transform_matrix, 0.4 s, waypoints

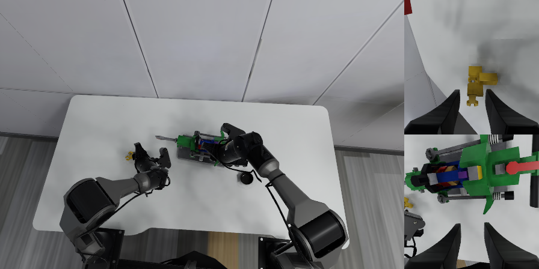R 296 -80 162, 8 33 -94, -25 -91 -34, 29. L 314 231 56, 48 55 -68, -71 -21 -67, 35. Camera 58 -45 958, 38 3 -92, 5 -100 -1
right matrix: 0.966 -0.248 0.079 0.296 -0.260 -0.908 0.329 -0.080 -0.010 -0.339 -0.941 0.162; gripper: 0.029
left matrix: 0.511 -0.714 0.479 0.314 -0.808 -0.209 0.550 0.231 -0.293 -0.668 -0.684 0.056; gripper: 0.035

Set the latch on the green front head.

right matrix: 0.966 -0.247 0.079 0.296 -0.260 -0.908 0.329 -0.080 -0.010 -0.339 -0.941 0.162; gripper: 0.030
left matrix: 0.506 -0.722 0.472 0.316 -0.811 -0.212 0.545 0.238 -0.293 -0.658 -0.693 0.045; gripper: 0.034
